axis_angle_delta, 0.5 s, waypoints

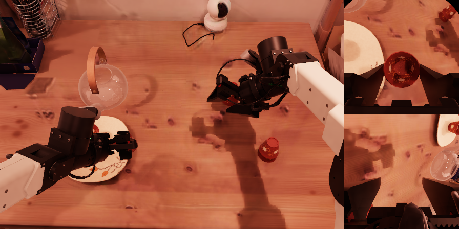R 473 -125 122, 20 62 -76, 0 77 63, 69. L 366 114 115, 57 -42 -71, -18 -90 39, 51. Camera -12 -10 769, 58 1 -82, 0 -100 -1

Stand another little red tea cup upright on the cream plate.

right position: 5.2 -3.1 -2.2; rotation: -0.91 -0.39 0.16 22.6; gripper: 7.0
left position: 2.2 3.3 -2.3; rotation: 0.84 0.44 0.31 18.7; gripper: 3.8
